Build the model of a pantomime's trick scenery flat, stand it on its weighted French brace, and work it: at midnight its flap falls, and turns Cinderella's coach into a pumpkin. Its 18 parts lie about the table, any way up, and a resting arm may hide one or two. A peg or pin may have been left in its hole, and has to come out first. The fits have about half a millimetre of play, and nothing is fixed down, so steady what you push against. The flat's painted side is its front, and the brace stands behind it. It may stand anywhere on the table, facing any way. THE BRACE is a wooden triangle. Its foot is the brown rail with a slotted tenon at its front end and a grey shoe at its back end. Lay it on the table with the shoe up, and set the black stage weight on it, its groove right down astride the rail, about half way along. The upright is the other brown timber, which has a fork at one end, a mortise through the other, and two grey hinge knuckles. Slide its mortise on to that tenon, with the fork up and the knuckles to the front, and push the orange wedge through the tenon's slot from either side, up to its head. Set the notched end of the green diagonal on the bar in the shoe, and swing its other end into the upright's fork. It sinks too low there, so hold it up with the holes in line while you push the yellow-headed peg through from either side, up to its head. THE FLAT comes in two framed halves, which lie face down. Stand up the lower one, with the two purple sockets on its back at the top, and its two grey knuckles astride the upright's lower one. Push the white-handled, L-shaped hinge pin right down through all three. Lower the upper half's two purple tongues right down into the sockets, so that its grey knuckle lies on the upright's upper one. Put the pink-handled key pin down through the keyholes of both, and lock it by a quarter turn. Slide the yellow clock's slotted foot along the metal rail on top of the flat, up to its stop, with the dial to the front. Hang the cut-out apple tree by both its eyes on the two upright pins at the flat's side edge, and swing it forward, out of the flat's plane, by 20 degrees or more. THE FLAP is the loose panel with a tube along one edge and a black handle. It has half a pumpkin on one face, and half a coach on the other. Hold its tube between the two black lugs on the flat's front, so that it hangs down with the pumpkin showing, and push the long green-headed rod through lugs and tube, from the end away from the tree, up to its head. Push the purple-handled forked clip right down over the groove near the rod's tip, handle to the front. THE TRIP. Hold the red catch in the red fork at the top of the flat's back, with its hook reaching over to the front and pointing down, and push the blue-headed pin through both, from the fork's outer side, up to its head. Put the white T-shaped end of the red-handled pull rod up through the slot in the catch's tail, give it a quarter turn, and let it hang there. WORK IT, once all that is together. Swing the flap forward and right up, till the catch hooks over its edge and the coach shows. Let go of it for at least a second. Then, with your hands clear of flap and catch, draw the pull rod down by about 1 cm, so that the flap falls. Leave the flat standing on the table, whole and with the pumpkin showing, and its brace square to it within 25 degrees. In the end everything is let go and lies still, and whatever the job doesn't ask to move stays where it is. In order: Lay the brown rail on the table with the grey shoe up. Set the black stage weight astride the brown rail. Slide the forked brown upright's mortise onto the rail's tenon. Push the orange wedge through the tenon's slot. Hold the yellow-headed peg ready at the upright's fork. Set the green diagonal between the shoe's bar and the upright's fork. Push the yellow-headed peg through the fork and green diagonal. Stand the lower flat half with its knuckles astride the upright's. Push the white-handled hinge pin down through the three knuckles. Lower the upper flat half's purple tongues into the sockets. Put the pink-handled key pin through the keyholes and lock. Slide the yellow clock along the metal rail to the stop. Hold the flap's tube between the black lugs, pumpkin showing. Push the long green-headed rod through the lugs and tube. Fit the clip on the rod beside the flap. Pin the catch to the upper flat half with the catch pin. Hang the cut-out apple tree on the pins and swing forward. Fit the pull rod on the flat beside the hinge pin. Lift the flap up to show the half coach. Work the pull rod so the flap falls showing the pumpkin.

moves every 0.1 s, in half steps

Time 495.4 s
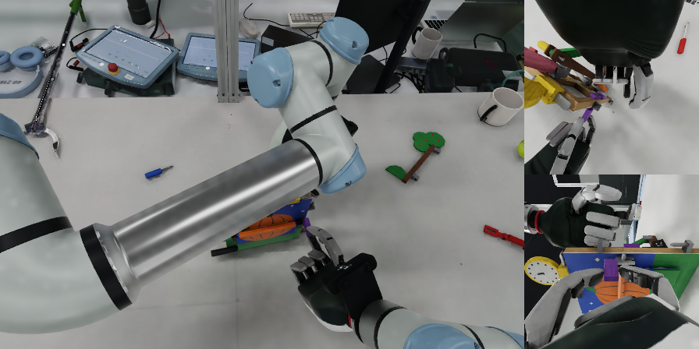C558 R531663321455498589499600502023 L541667347560562450435574514024

R506498493500500500508
R502496498500500500505
hold
hold
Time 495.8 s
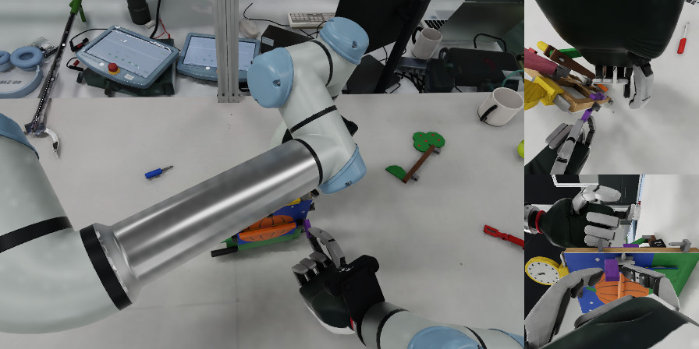C558 R531663320455498589499600501026 L541667347560562450435574514024

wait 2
R507500489 L513488505502500498500
R512500476 L528478511507502497500
R520502459 L553454520513502495500
R523500454 L570436526518504492500
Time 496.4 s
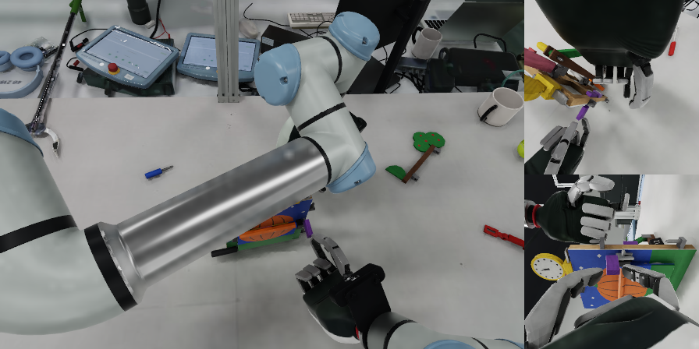C558 R534662316455498589499600502026 L546663350561564453436575518025

R522502458 L591412533523504487500
R518502467 L605398534528506486500
R508502481 L612384530528504484500
R504500491 L613382526527504481500
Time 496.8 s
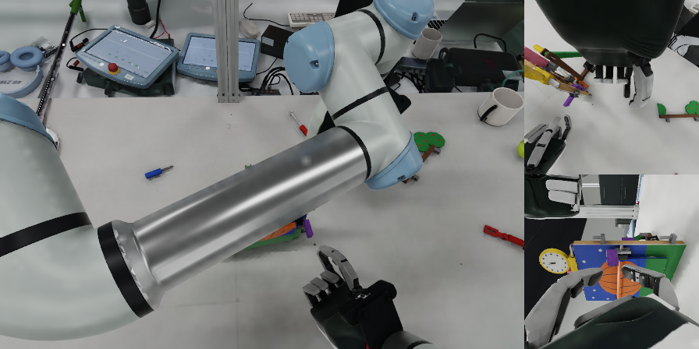C558 R536663310455498589499600502026 L564646355566565462443576532025

L611378517525506479500
L612376513523506479500
L610372503522506476500
L609372498520506476500
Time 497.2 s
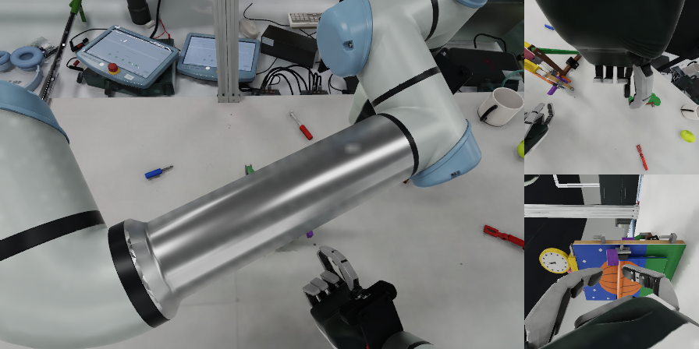C558 R536663310455498589499600502026 L584624357573560468455577545025

L603372489520508476500
L602370484518508475500
L598370475516508473500
L597368469514510473500
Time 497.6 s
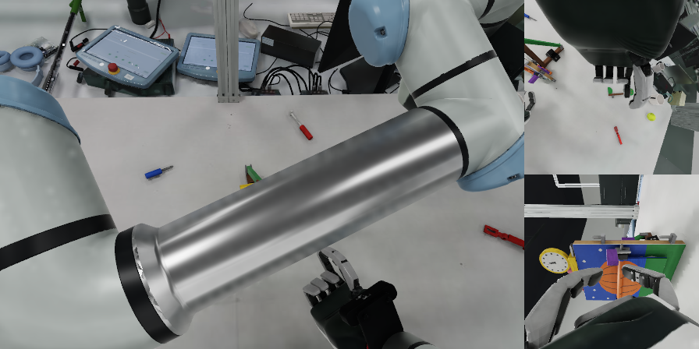C558 R536663310455498589499600502026 L599605355580553471468578554025

L592366457513512472500
L589366453513512472500
L583366443511514470500
L580366438511516470500
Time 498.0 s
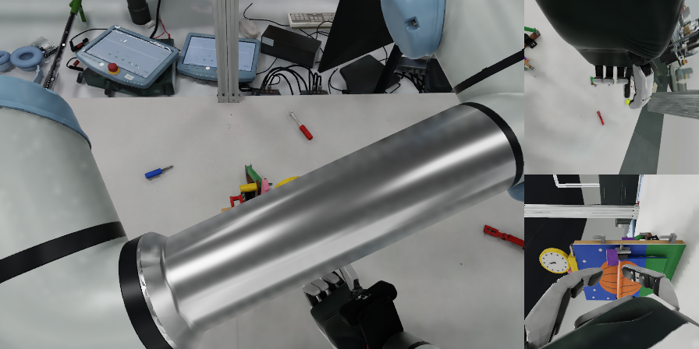C558 R536663310455498589499600502026 L615582347586541468486577562025

L569366430509518471500
L565368422509518471500
L557368412509522471500
L552372407509524471500
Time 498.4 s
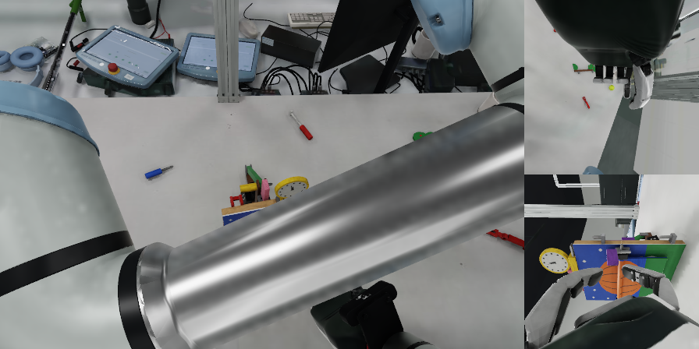C558 R536663310455498589499600502026 L628557331587525458511574566025

L540378398508526473500
L533380391508528473500
L519390381510532476500
L509406381509534477500
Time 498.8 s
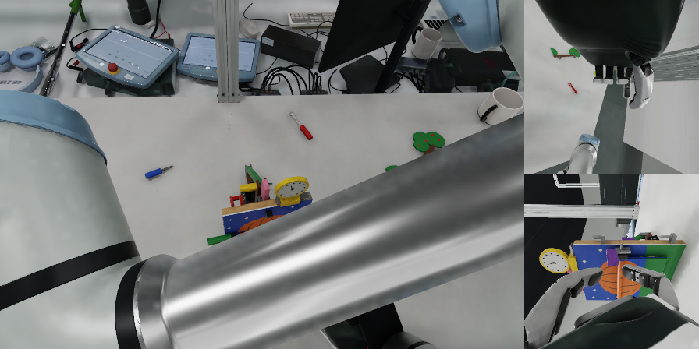C558 R536663310455498589499600502026 L633536311581514443534567566025

L490414373509536477500
L478428370509538477500
L458446367509542479500
L448456367508544481500
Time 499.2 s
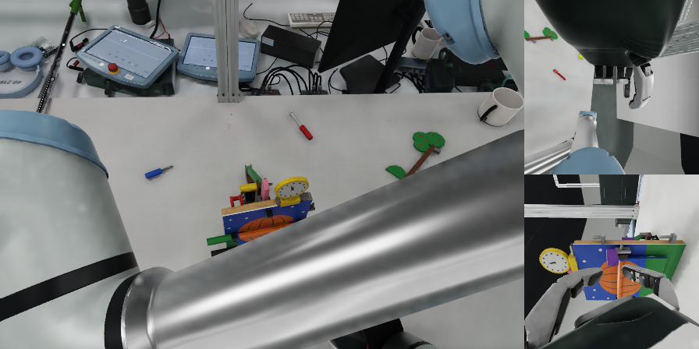C558 R536663310455498589499600502026 L629524287566507425559557557025

L428472373506544483500
L417480379504542484500
L403494386501542488500
L436500430499526494500
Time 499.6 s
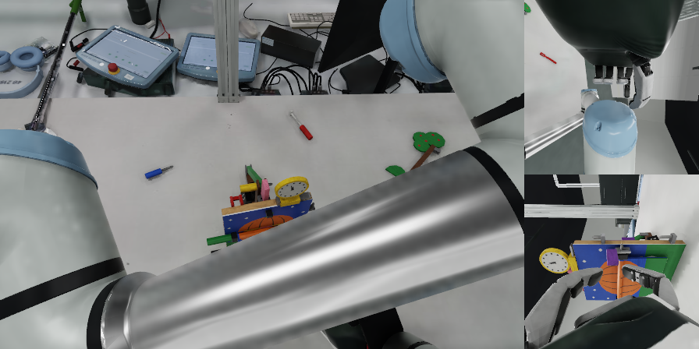C558 R536663310455498589499600502026 L614521265545504411577550540025

L471502475500510498500
L500500500
R500500500 L500500500
L503504503
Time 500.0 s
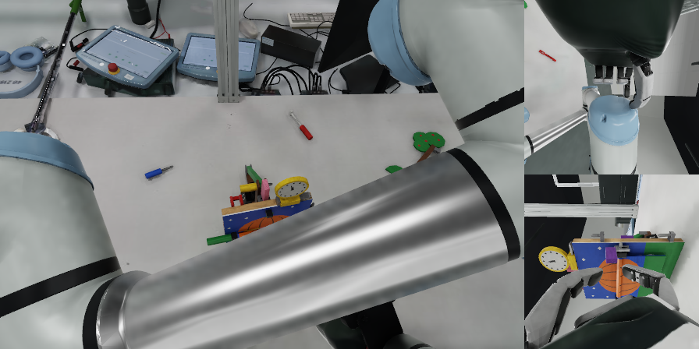C558 R536663309455498589499600501027 L613522264543503410578550539025

L510500510
L507494506
L505494505
L500492500
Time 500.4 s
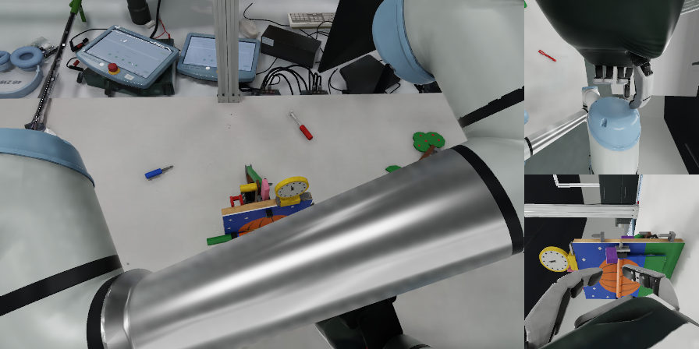C558 R536663309455498589499600502027 L614522265542503410578550538025

L500494500
L500494500
L500494500
L500496502
hold
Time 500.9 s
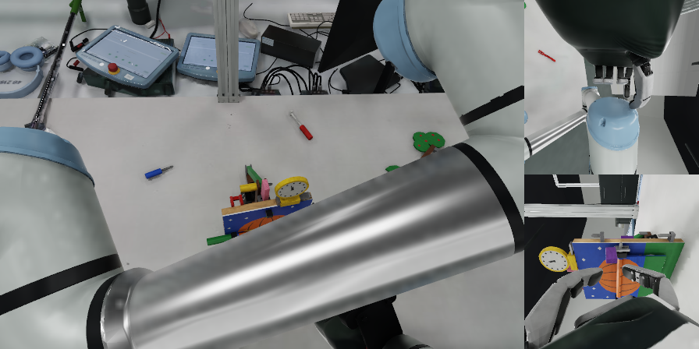C558 R536663309455498589499600502027 L614521265542504410578550538025

hold
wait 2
L492500517
L484498533
L469496565
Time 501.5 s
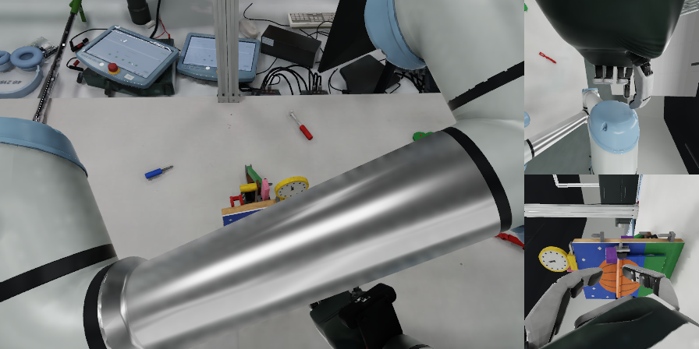C558 R536663309455498589499600502027 L612521269543504410578550539025

L461496581
L455496597
L454496594
L460498587500498502500
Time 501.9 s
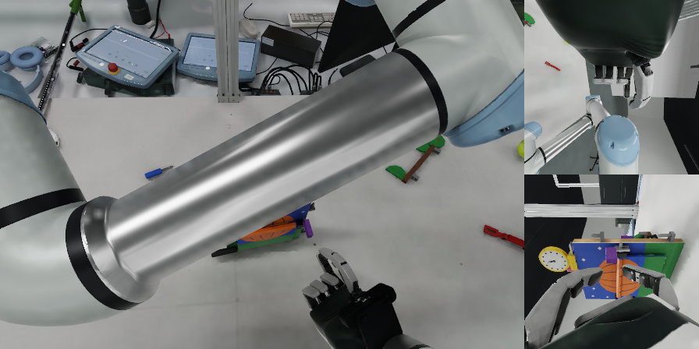C558 R536663309455498589499600502027 L604521286543504410578550539025

L464500576
L472510559500496502500
L476520550500494500500
L473550553500488502500
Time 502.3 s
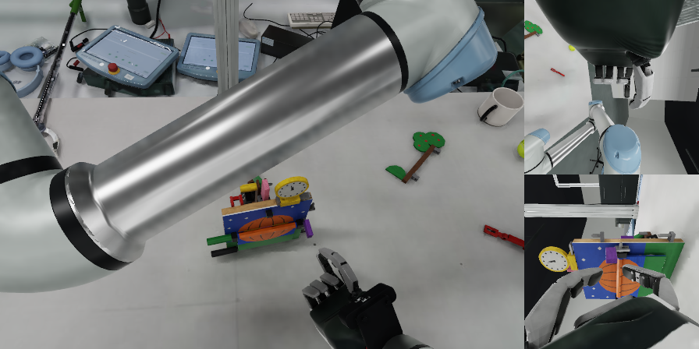C558 R536663309455498589499600502027 L599522296545504411576550541025

L468576571502480502500
L452600585503474505500
L442610593503470505500
L433618596503470507500
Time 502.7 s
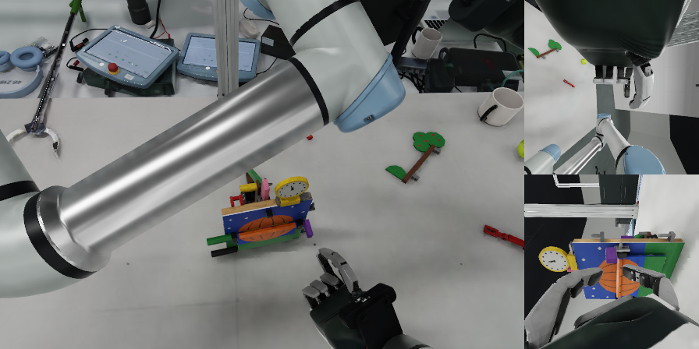C558 R536663309455498589499600502027 L591539311559506419567551553025

L432618591505470507500
L429620588504470509500
L425620587504470509500
L424620583504470509500
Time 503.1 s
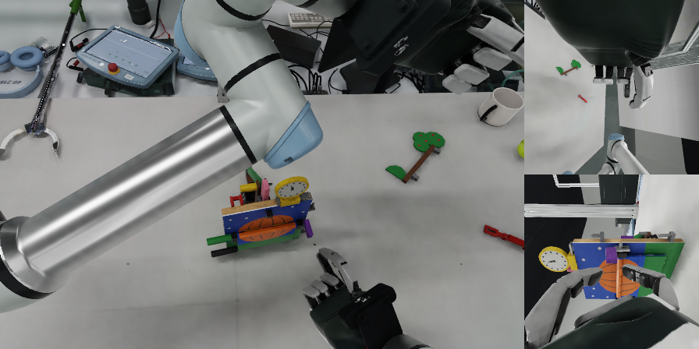C558 R536663309455498589499600502027 L579557325571511431555552565025

L425622579506472510500
L422624574506472510500
L420624572506472510500
L417624569506472510500
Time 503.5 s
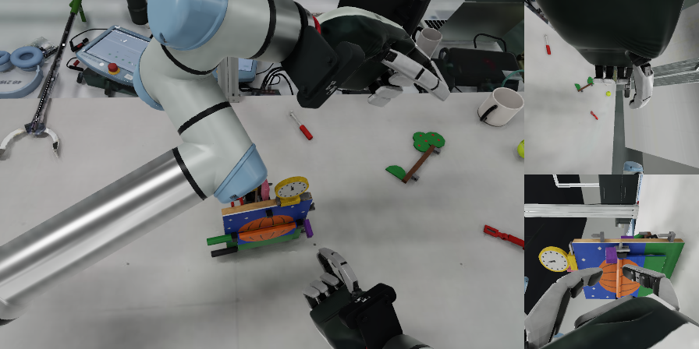C558 R536663309455498589499600502027 L565578340582518445540552576025

L415622567508474512500
L410622562507474514500
L407620559507474514500
L402620554507476514500
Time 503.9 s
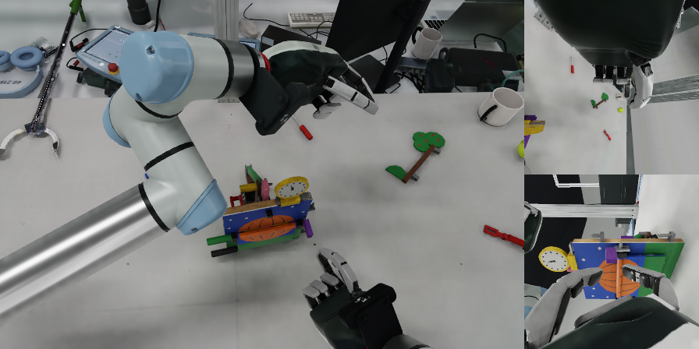C558 R536663309455498589499600502027 L547602353589528463520550584025

L398618551509476514500
L393616545509476516500
L390612543509476516500
L385610537508478518500
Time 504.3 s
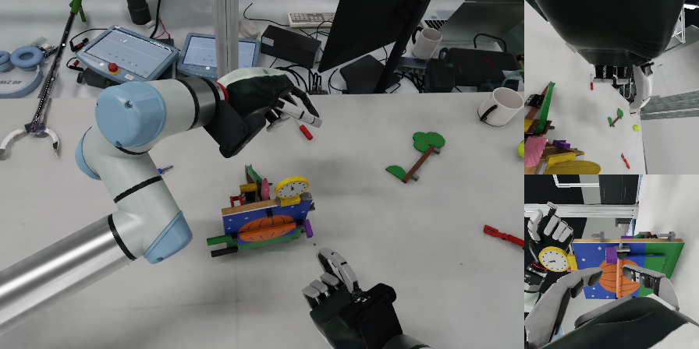C558 R536663309455498589499600502027 L528622362590538478502546589025

L381608535508478518500
L380604530510478519500
L379600526510478519500
L387590519510480519500
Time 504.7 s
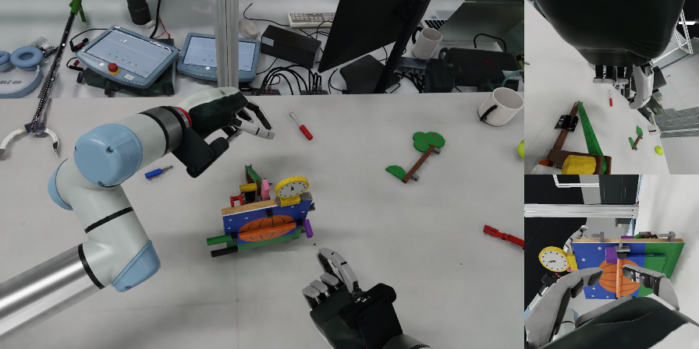C558 R536663309455498589499600502027 L506640368587549494485539591025

L394582517509482516500
L395580513509484516500
L389580512508484518500
L377582507510484521500
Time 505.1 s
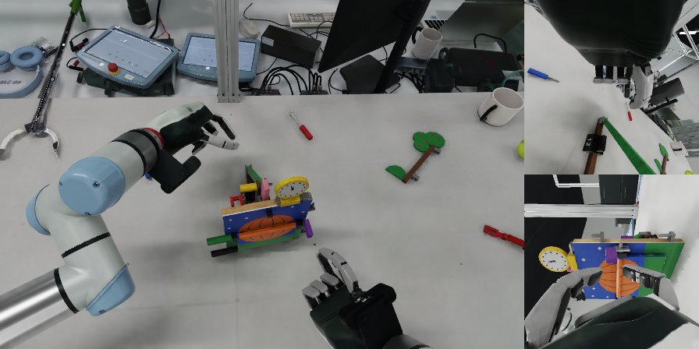C558 R536663309455498589499600502027 L486653371581558506471531590025

L369584507511482523500
L360586501513482525500
L361580499513482525500
L360576495513484525500
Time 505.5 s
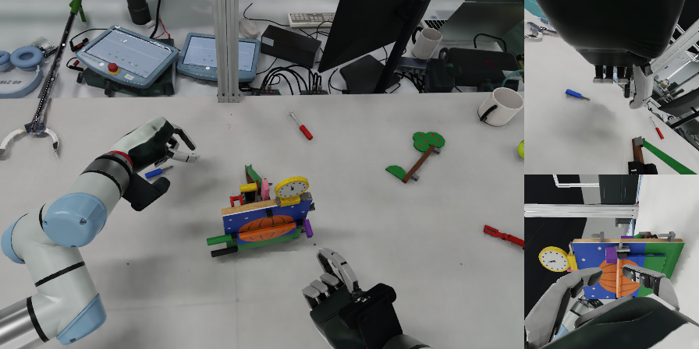C558 R536663309455498589499600502027 L462668372570569520457518588025

L360572493513484525500
L369562489511488525500
L380554487509488523500
L404540488508492518500
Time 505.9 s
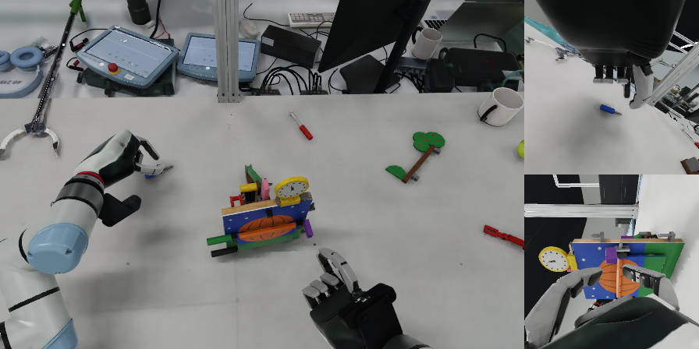C558 R536663309455498589499600502027 L439678371557577530448505585025

L423532489507492516500
L445522491506496512500
L459518491504496509500
L479510493
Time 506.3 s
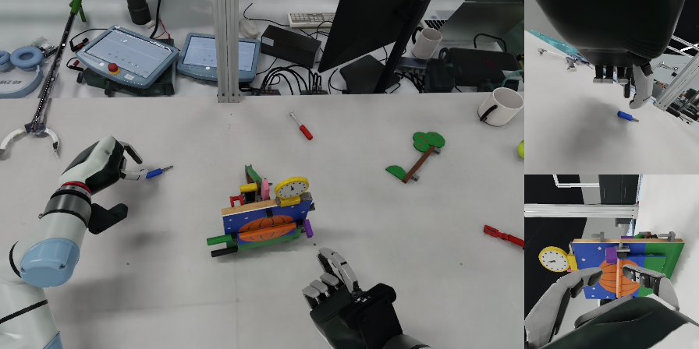C558 R536663309455498589499600502027 L429682370550579535445498584025

L491508496
L497504497
L498504498
L498504498
L498504498
L498502498
L498502498
hold
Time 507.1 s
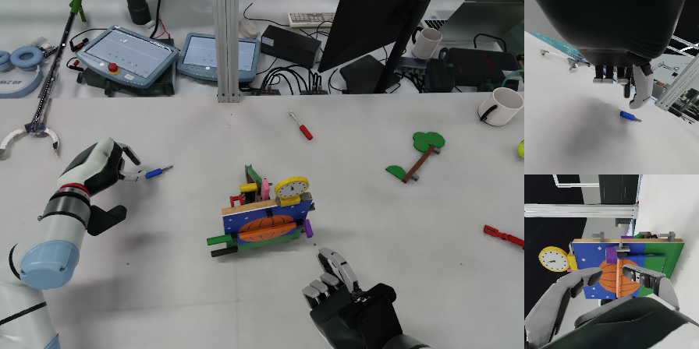C558 R536663309455498589499600502027 L428682370550579535445498583025

hold
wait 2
L503512503
L509522506498502500500
L514532509
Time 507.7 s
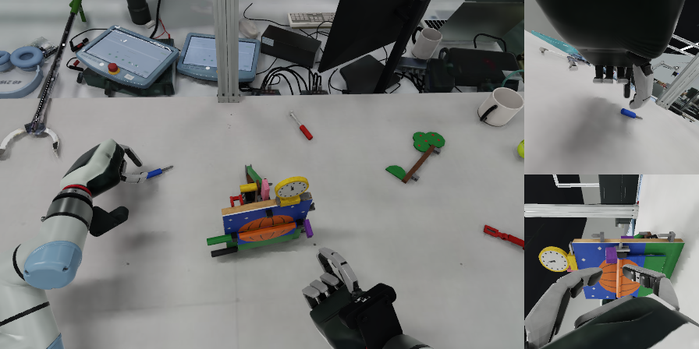C558 R536663309455498589499600502027 L429685370550580534445498584025

L516532510498504502500
L515532514
L518532512
L514526509
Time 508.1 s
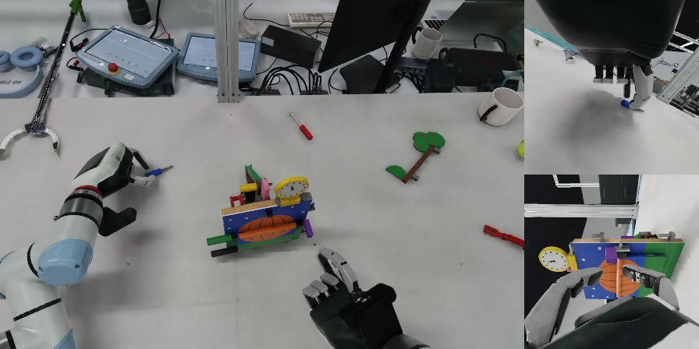C558 R536663309455498589499600502027 L432691372550580533447498585025

L510520509
L509512506
L507510506
L505504503
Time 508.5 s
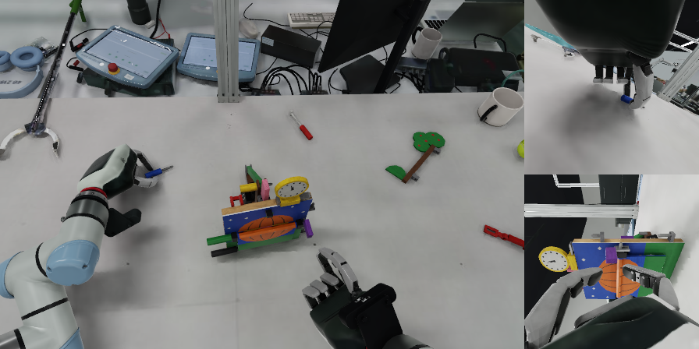C558 R536663309455498589499600502027 L433694373550580533447498585025

hold
hold
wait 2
L502500502500500500493
L502502502500500500493
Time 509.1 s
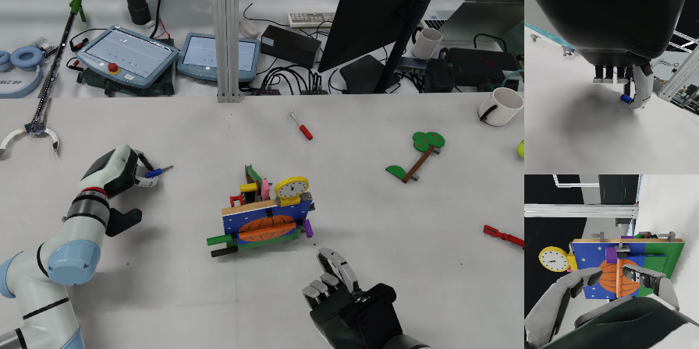C558 R536663309455498589499600502027 L434694373550580533447498585025

L501504504500500500487
L501504504500500500488
L501502504500500500486
L500500502500500500490
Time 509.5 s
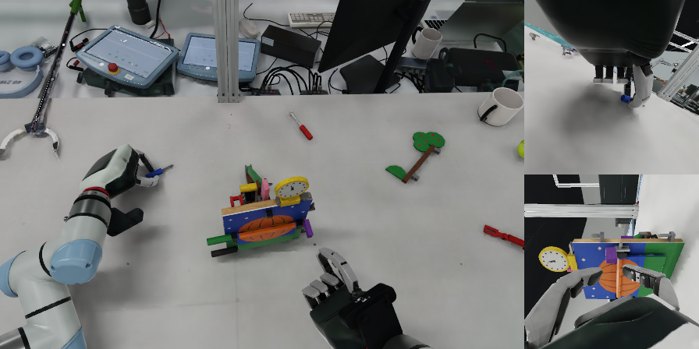C558 R536663309455498589499600502027 L434694373550580533447498585014

L498500502500500500490
L498500502500500500490
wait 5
R506500512503492495500 L500482500
R512502521509486490500 L500464500
R530506542517474477500 L502440500
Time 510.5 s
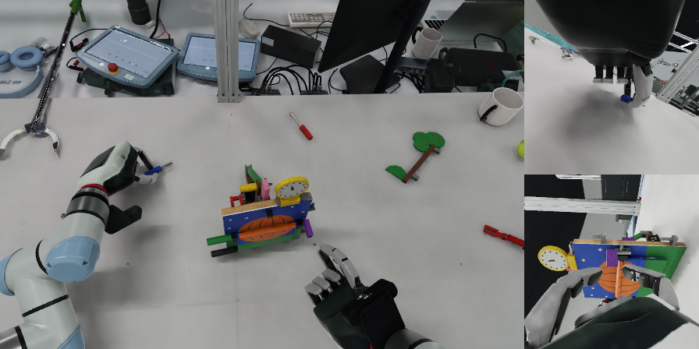C558 R537663311451497587501600504027 L434692374550580533447498585014

R541508552526466469500 L504430501
R563512566531454454500 L525428506499500494490
R575518566532450448500 L545434510498500489490
R594526563532450442500 L578430518498500483490
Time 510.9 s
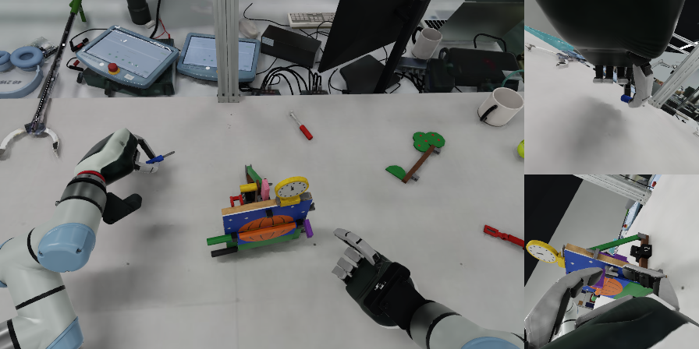C558 R548665323427500568525593528027 L439678375553578532447501585014

R604530555530450441500 L598416522497500479490
R617534543526454440500 L612404523496500474490
R623534538524456440500 L614398522496500474490
R629536527520462441500 L615394518496500472490
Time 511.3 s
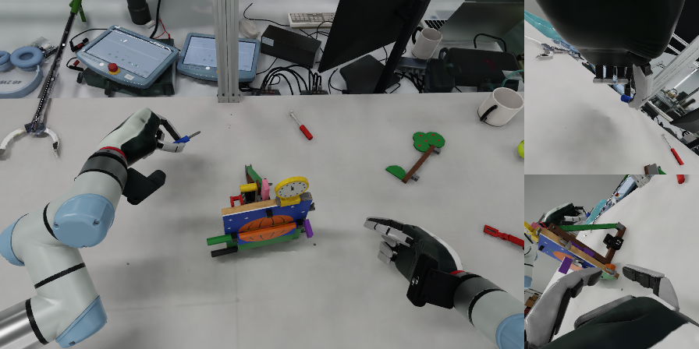C558 R569671331414521546545572552027 L458662379564570530447512584014

R632534524517464442500 L616392514496500472490
R636534515513468443500 L615392510494498472490
R639532513510470445500 L616392506494500472490
R642528506508474446500 L618396502493500470490
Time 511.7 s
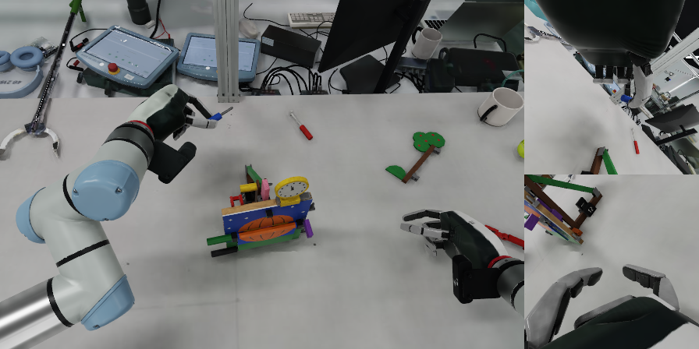C558 R590677333417545532554552566027 L477645381574561529449522583014

R645526504506476448500 L619398500493500470490
R646522498505478450500 L626406496491498469490
R646520496503478449500 L630412495493500470490
R650514491503480451500 L638428490491500467490
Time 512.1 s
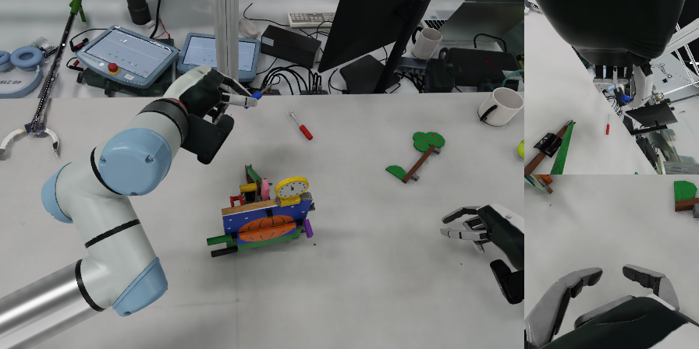C558 R616681334431569523556531576027 L499627381585546526455536582014

R650512489500482453500 L643442485489500467490
R651508485500484455500 L648458480487498466490
R650504483498486454500 L650468479489498469490
R646500480498486454500 L652482473487498468490
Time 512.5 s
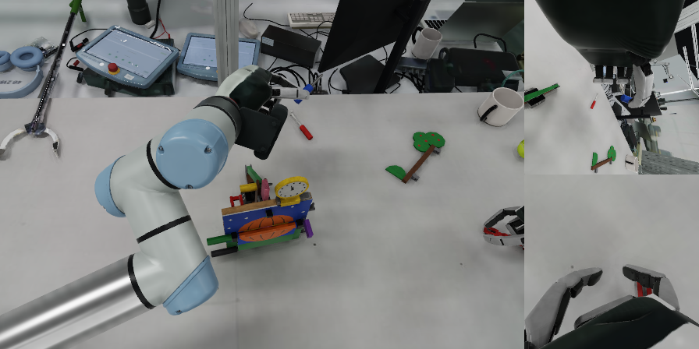C558 R646682331455588515554513583027 L528619378593528525464552578014

R643496477498488456500 L653488469487498468490
R626494477496490462500 L652498463487498468491
R612492478497492469500 L651502460486496470491
R582494482497494477500 L643506457486496472491
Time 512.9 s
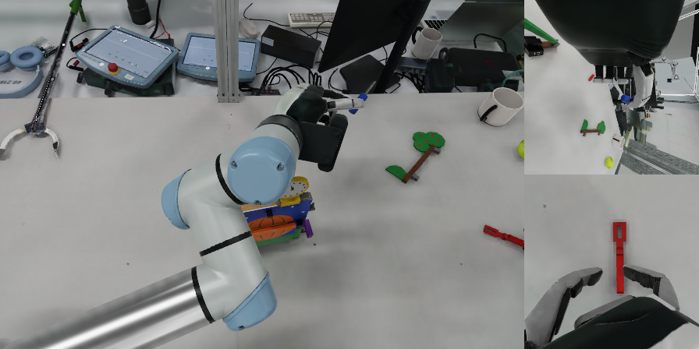C558 R666681328473596512551504586028 L552619372596513524473563573014

R565496484498496481500 L640506454486496472491
R541496489499498487500 L639508448484496472491
R532496493498498491500 L642506442484496472491
R517498496 L640504433482496471491
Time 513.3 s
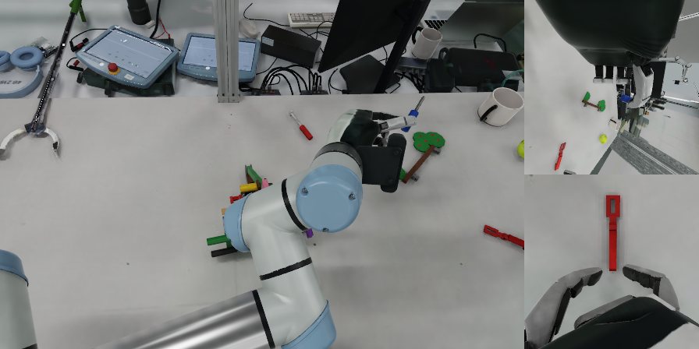C558 R675681325482598510549500587028 L580621362596498527484575564014

R509500496 L637502429482496471491
L620500431481494473491
L609498435483494476491
L585496443488496481491
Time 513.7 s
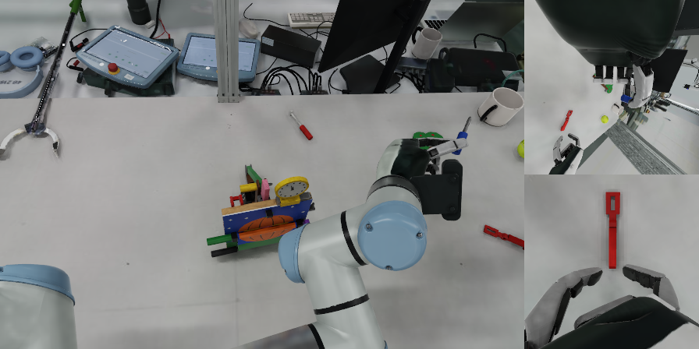C558 R675681325482598510549500587028 L601622351594486531494583555014

L570496452489496485491
L546494467492498490491
L534494475494498492491
L518494486
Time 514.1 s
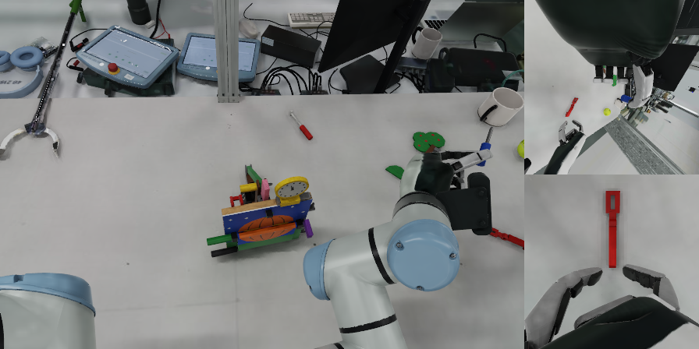C558 R676681325483598510549500587028 L609622345592482534499586551014

L510496490
L503494497
L503496497
L503496497
L503496497
L502496498
L502496498
hold
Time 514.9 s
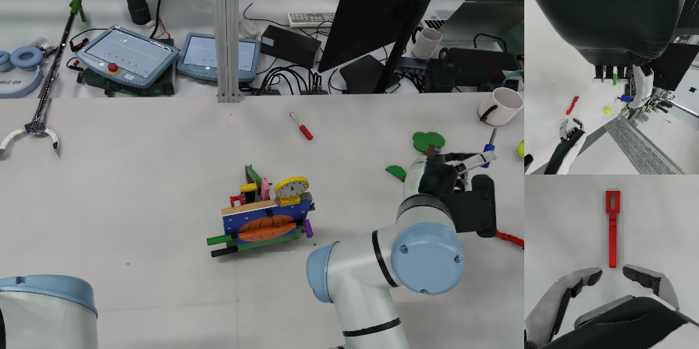C558 R676681325483598510549500587028 L610621345592481534499586551014

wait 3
R502512502
R501524504500500498500
R501536504
R499538506498502498500
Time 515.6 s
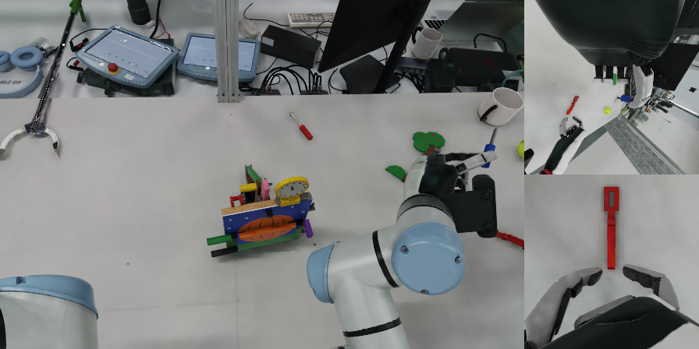C558 R676684325484598510549499587028 L610621345592481534499586551014

R497538505
R495538505
R493532503
R495524503
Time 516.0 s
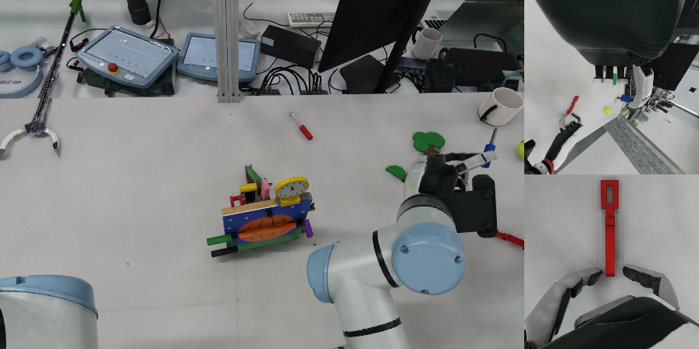C558 R676691326484598509550500587028 L610621345592481534499586551014

R495516503
R497514503
R497510503500500500496
R498506502
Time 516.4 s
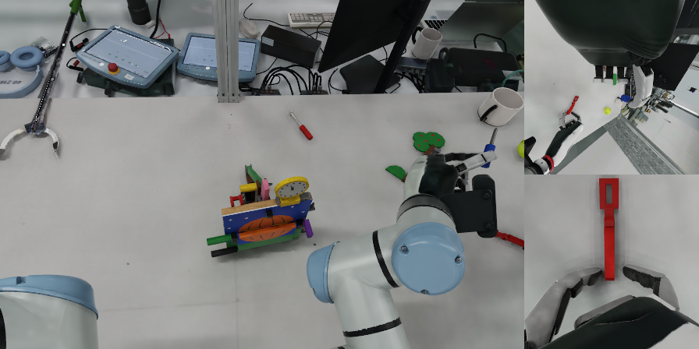C558 R676693326484598509550500587028 L610621345592481534499586551014

hold
hold
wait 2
R500502502502500500493
R499504504502500500493
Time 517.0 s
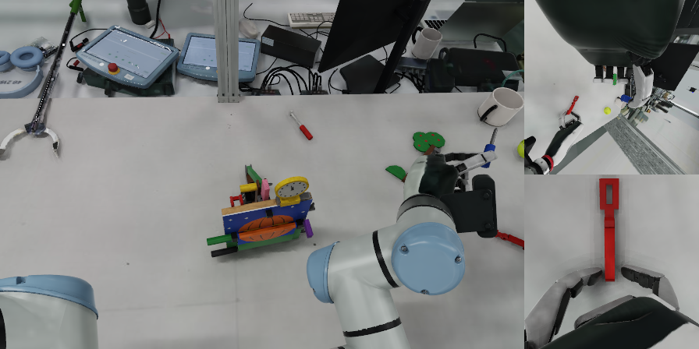C558 R675693326484598510550499587024 L610621345592481534499586551014

R499506504500500500487
R499506504500498500490
R500504500500500500489
R500502500500500500492
